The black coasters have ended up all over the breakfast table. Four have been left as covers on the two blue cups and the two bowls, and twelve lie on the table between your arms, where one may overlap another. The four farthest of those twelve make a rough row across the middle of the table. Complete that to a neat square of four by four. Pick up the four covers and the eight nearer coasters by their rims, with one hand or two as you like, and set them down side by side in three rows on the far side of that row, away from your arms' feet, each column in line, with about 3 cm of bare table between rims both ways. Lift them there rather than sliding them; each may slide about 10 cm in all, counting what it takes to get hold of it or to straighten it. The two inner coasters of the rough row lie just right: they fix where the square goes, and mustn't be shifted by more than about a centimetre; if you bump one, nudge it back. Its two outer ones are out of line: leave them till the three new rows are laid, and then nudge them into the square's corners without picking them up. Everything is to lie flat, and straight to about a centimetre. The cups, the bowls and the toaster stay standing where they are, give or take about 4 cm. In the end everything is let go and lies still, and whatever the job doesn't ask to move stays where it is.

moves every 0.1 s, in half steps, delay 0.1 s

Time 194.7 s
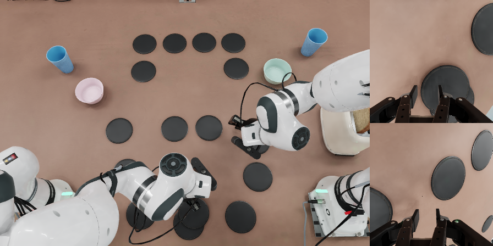C569 R543751343463583541420449532036e606596300 L500754273512598483557479421042e416607247

R521468403503476486500
R521468400503476486500
R523468390502472484500
R522468407502476487500
R522468407503476489500
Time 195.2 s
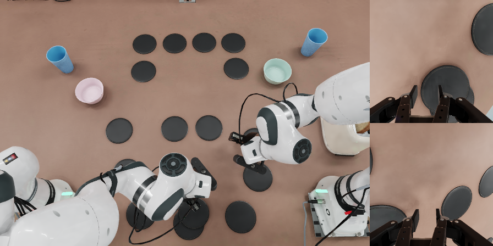C569 R543751329465587534413456522036e607595296 L500754273512598483557479421042e416607247

R522468404502476487500
R522470393502472484500
R522470410503476489500
R523470409503474489500
R524470406503474489500
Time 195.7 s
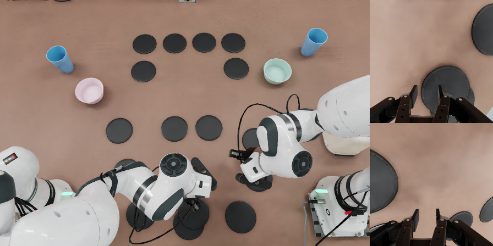C569 R543751312468591527407465509036e608593291 L500754273512598483557479421042e416607247

R522470396502472487500
R523470414503476489500
R518472414503474489500
R513472413502472487500
R508474404502470487500
